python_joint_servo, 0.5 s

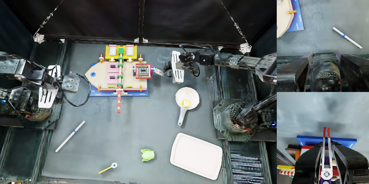R joints -40 3 35 29 31 112, 208 -128 70, 5 44 -90, -99 -9 -10, 14. L joints -1 -37 33 1 84 -1, 9 276 235, 0 -17 -99, -100 0 0, 45. Camera -208 -18 899, 35 2 -94, 6 -100 0
right.servo_j([-0.706, 0.060, 0.616, 0.499, 0.543, 1.960])
right.gripper.move(0.014)
left.servo_j([-0.012, -0.652, 0.570, 0.012, 1.463, -0.021])
left.gripper.move(0.045)

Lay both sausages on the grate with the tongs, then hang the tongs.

right.servo_j([-0.696, 0.072, 0.606, 0.494, 0.538, 1.973])
right.gripper.move(0.006)
